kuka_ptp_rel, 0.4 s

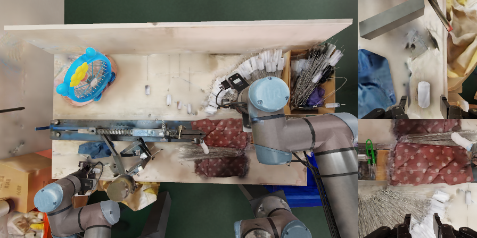R joints 79 -86 103 -106 -90 9, 520 -273 215, -1 -1 -100, 34 94 -1, 36. L joints 86 -81 127 -136 -88 -72, 452 414 52, 2 5 -100, -93 38 0, 52. Camera 533 -90 965, 1 4 -100, -34 -94 -5

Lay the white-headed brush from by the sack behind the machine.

R: PTP_REL {A1 -0.05, A2 -0.12, A3 0.06, A4 0.05, A5 0.03, A6 -0.02}
R: GRIP(36.5)
L: PTP_REL {A1 0.09, A2 3.03, A3 1.65, A4 -4.69, A5 0.00, A6 0.10}
L: GRIP(52.3)
